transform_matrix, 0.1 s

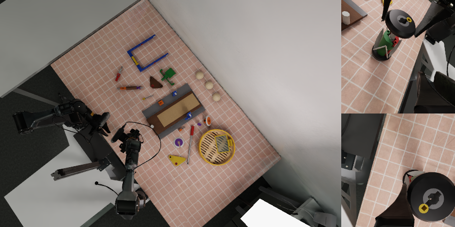R 181 0 157, -9 32 -94, 96 28 0, 70. L 110 95 181, 3 -79 -61, -82 -37 44, 17. Camera 341 -178 1400, 9 11 -99, 78 -63 0
right matrix: -0.260 0.961 -0.091 0.181 0.906 0.275 0.321 0.000 0.334 0.001 -0.943 0.157; gripper: 0.070
left matrix: 0.573 -0.819 0.028 0.110 -0.489 -0.369 -0.790 0.095 0.658 0.439 -0.612 0.181; gripper: 0.017

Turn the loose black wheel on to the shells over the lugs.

right matrix: -0.258 0.962 -0.093 0.182 0.907 0.274 0.320 0.001 0.334 -0.002 -0.943 0.155; gripper: 0.029
left matrix: 0.573 -0.819 0.028 0.110 -0.489 -0.369 -0.790 0.095 0.658 0.439 -0.612 0.180
